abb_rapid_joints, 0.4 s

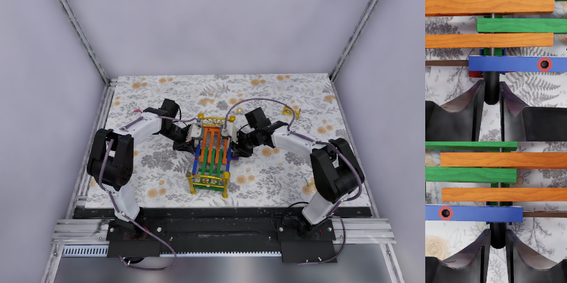R joints 29 96 59 -24 -34 -46, 286 -61 70, 8 68 -73, 99 -11 1, 16. L joints -19 104 70 -45 44 75, 309 109 66, -8 -70 -71, -99 13 -1, 15. Camera -180 10 949, 51 2 -86, 0 -100 -2
T_ROB_R: MoveAbsJ [28.8,96.2,59.0,-24.3,-33.6,-45.6], vmax, fine, tool0;
T_ROB_R: g_MoveTo 15.7;
T_ROB_L: MoveAbsJ [-18.9,104.2,69.8,-44.5,43.5,74.7], vmax, fine, tool0;
T_ROB_L: g_MoveTo 14.8;

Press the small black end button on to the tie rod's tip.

T_ROB_R: MoveAbsJ [28.5,95.9,59.0,-25.4,-33.4,-45.8], vmax, fine, tool0;
T_ROB_R: g_MoveTo 0.0;
T_ROB_L: MoveAbsJ [-18.9,104.2,69.7,-44.8,43.9,74.7], vmax, fine, tool0;
T_ROB_L: g_MoveTo 0.0;
